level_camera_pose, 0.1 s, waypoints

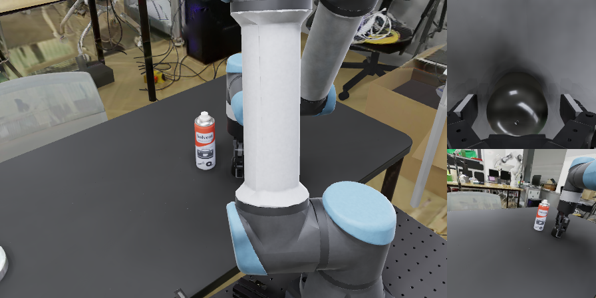R 45 749 967, 0 100 -1, -8 -1 -100, 77. Camera 776, 0 59 81, 100 0 0
R511687492500600499492499400077

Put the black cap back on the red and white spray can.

R512687492501600500491500400010
